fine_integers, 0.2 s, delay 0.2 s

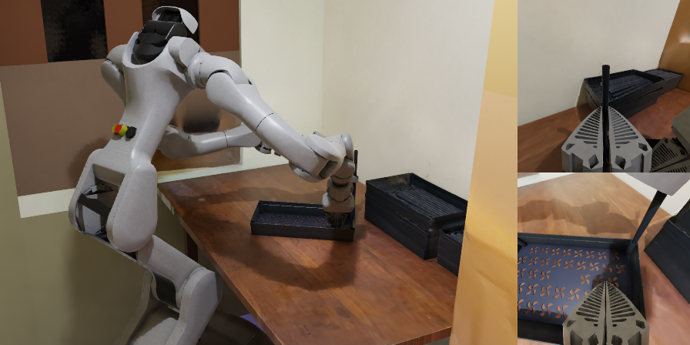R 461 -297 19, 39 28 -88, 58 -82 0, 0. L 578 -294 157, 50 -76 -40, -84 -55 -1, 11. Base. Camera -1151 -1239 888, 74 58 -34, 62 -78 0
46105,-29685,1851,-27714,-8774,-7089,0,57835,-29444,15714,19980,-10857,13071,1066,0,0,0

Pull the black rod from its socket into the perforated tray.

46004,-29585,1825,-27709,-8786,-7054,0,57680,-28927,16974,20245,-10825,12846,0,-11,7,-2
